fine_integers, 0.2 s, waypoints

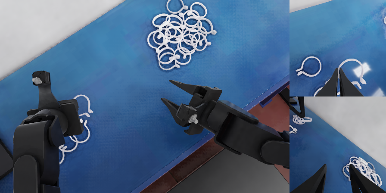R 473 -33 104, 90 27 -33, 40 -80 45, 40. L 582 159 67, 33 -44 -84, -49 -84 24, 3. Base. Camera 328 143 885, 21 -15 -97, -59 -80 0
47304,-3251,10433,22779,9500,17461,3965,58234,15911,6673,26324,-6229,6237,304,0,0,0

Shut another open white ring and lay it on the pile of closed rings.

46882,-454,10433,22385,9367,17407,4102,56070,11294,7673,26268,-5691,6352,0,0,0,0
